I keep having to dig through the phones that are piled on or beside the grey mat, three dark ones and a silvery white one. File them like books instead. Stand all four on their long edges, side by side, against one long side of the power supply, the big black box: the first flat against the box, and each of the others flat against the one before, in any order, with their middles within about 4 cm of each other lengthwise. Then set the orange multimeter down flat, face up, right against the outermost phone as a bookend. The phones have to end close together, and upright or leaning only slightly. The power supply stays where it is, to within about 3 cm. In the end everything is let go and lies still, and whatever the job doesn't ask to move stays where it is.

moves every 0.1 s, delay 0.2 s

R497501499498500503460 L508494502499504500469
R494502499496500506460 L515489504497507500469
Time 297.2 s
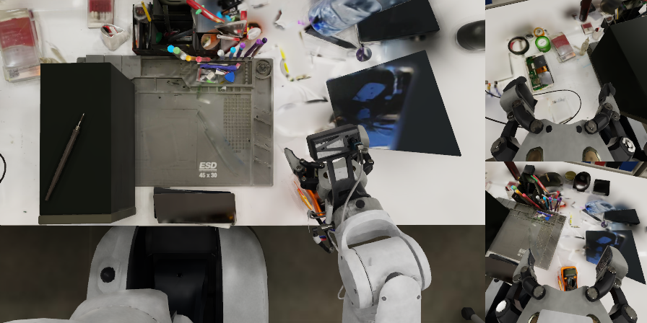C588 R534666271479556580596497528121e545643144 L365664272525557579595499470121e370650151

R489503499492500511460 L534477509495515500479
R484505498488500516460 L550469511493522499500
R481505498486500519460 L561467509493525500500
R481506499486501520472 L564471505492526500500e441478556
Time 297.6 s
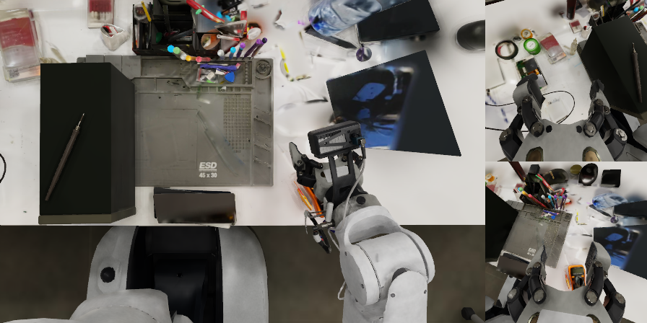C588 R530667270471560575595512527071e546643146 L375659274537562569590495456090e362649159

R480506499486501520488 L568477499492527500500e445471558
R480506498486500520500 L566484493491526502500
R480505498486500520500 L569489487491527500500
R481506498486500520500 L570491485491527499500e495483564
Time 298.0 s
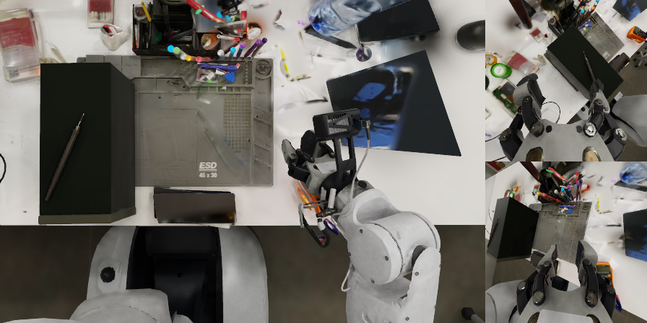C588 R523669269456563564589541521036e548646152 L398649274557567548572488431090e344643178

R480506498486500520500e509499514 L569497481491526499500e503484560
R480506498485500520500e511497513 L565502477492526501500
R480508497485500519500 L565508472494524503500
R480507497485500520500 L563513470496522506500e524488549
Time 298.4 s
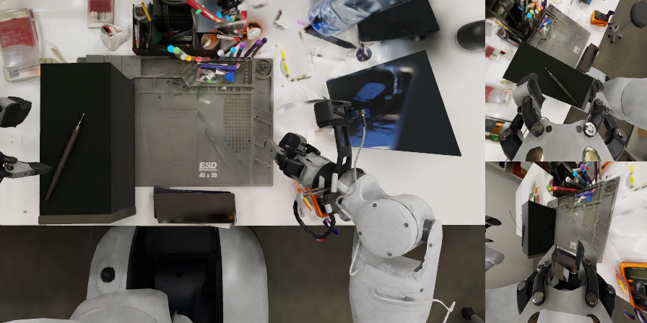C588 R514671268437558552572569511036e550647158 L426647267569571514542476413090e342637202

R482506498487500518500e503501510 L557524466500517513500e525487544
R485505499490500515500e507497508 L551532465505513518500
R492505499494500508500 L543542463508513519500
R497503500497500503500 L536550464509513520500e537489532
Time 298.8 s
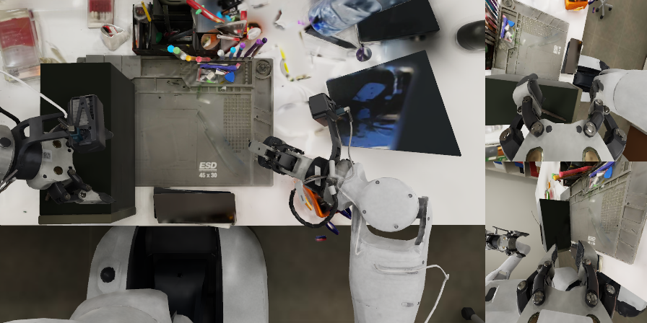C588 R505673266421546541548588494036e551648163 L453655253559580490518475405090e354634223

L524560469509511521500e536489527
Re510492500 L516565475509511521500
Re512490499 L507567480507510519500
R500502498 L502566483506508516500e530501507
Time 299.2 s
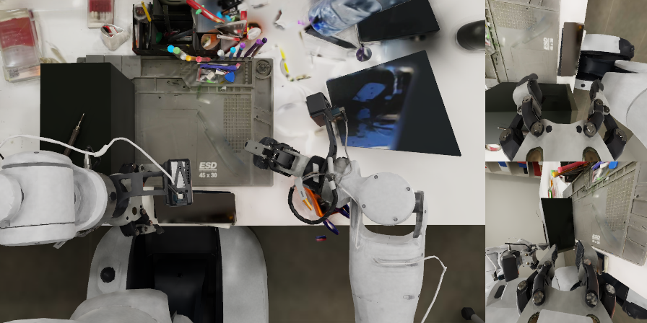C588 R504674266419543539543590491036e552647164 L465675241534594495508492401090e368631234

L499550489503504509500e516496507
L497533495501502505500
L498515500
Re507494500 L500505500
